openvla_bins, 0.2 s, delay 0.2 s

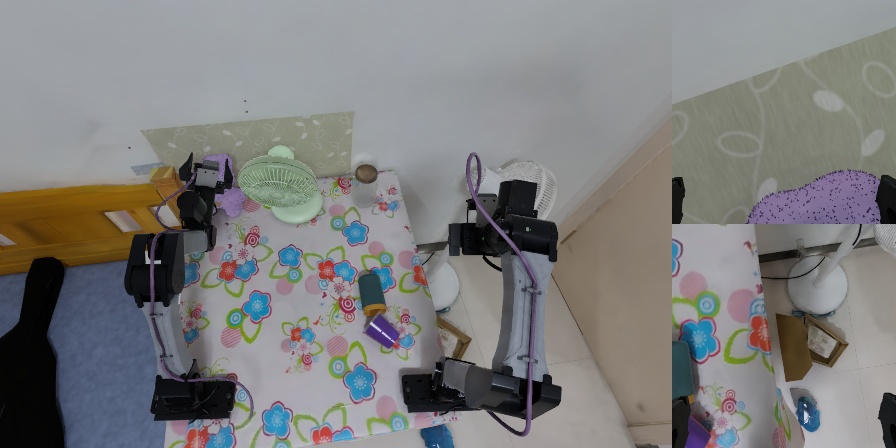R 308 38 811, -2 8 100, 100 0 2, 90. L -367 -185 1033, 1 -95 32, 94 12 31, 90. Camera 1312, 0 -53 -85

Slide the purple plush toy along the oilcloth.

128 128 128 128 128 128 255 130 125 134 128 128 128 255
